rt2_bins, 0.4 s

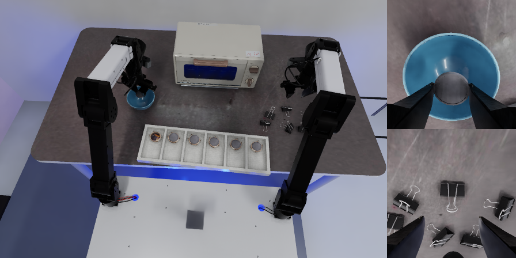R 432 -377 105, 1 0 -100, 17 -99 0, 58. L 415 259 87, 1 0 -100, -43 -90 0, 38. Camera -175 11 857, 49 2 -87, 6 -100 2

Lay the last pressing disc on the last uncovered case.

0 128 128 128 128 128 128 85 126 126 128 128 128 128 180
